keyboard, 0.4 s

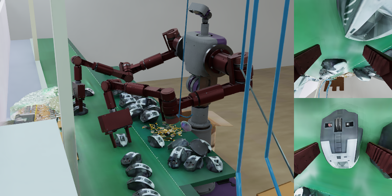R -427 800 2007, 0 99 -17, -41 16 90, 88. L -124 798 1535, 28 89 -36, 78 0 62, 81. Camera 836, 0 34 94, 100 0 0

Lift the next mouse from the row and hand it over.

R> x1 L> a12 r39 w45 e7 z5
